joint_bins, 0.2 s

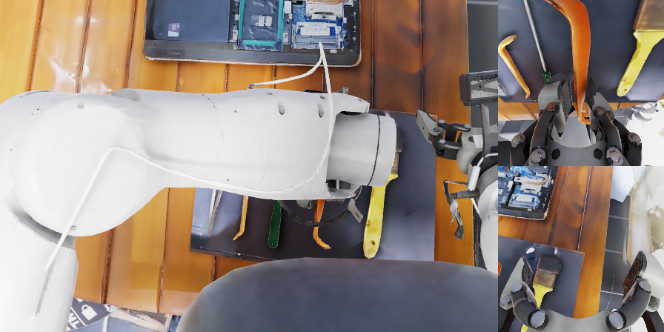R joints -88 -79 92 -127 -78 -3 63, 463 -240 150, 82 12 -56, 16 -99 3, 121. L joints -22 -99 39 -80 -86 47 -21, 353 -59 62, 0 -1 -100, -7 -100 1, 14. Camera 171 37 953, 23 1 -97, 6 -100 0

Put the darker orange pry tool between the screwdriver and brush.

128 128 128 128 128 128 128 255 143 119 132 143 126 127 133 0
